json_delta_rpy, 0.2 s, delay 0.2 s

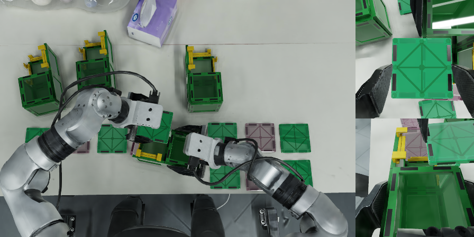R 243 -10 70, 15 86 -49, 99 -16 1, 81. L 292 44 97, -3 -57 -82, -99 15 -6, 70. Camera 123 -20 860, 24 1 -97, 4 -100 0

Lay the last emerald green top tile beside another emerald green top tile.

{"right": {"grip": 0.77}, "left": {"position": {"x": -0.2, "y": 0.4, "z": -1.2}, "grip": 0.70}}
